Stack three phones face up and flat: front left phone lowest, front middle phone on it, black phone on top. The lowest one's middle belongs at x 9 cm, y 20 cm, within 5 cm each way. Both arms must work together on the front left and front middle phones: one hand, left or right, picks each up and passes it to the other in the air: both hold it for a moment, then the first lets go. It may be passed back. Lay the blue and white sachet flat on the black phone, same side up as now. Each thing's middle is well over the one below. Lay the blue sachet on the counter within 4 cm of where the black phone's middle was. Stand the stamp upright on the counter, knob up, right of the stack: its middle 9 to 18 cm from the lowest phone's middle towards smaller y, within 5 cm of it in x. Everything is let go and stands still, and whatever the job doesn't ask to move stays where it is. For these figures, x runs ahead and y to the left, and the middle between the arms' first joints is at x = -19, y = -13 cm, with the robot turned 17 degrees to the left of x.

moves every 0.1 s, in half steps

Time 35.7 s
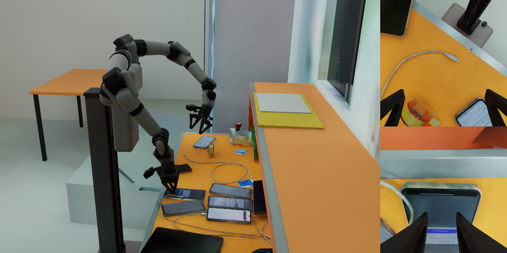C520 R483709609518598499512499599032e431587601 L507680711456586475449499586089e477585773

R492508523
R495508525
R492508523
R488506523
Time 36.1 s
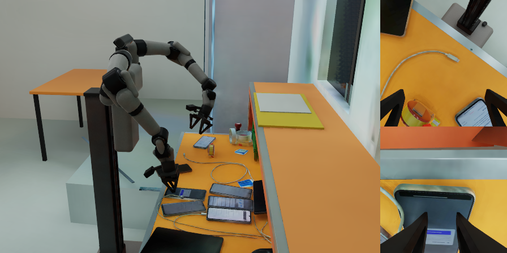C520 R484710612520598498512500599032e431588601 L507680711456586475449499586089e477585773

R488506517
R488506515
R487506511
R488506515
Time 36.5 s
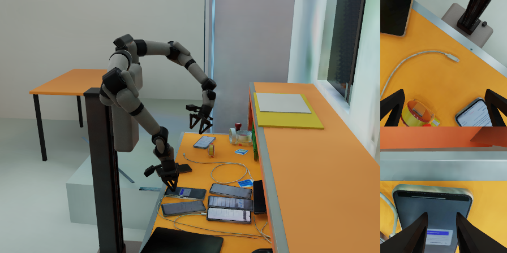C520 R483710614520598498512500599032e431588601 L507680711456586475449499586089e477585773

R486504516
R486504516
R488506515
R491504509
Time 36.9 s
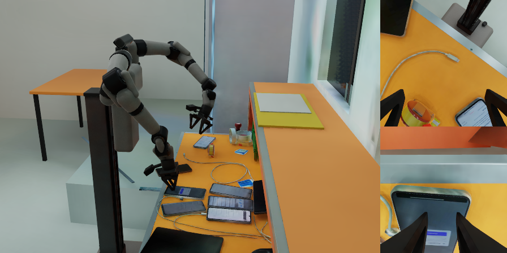C520 R483710616520598498512500599032e431588601 L507680711456586475449499586089e477585773

R488506505
R490506505
R490504505
R500500500500500500500
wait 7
R500492500
R500484500
R495478488500514502540
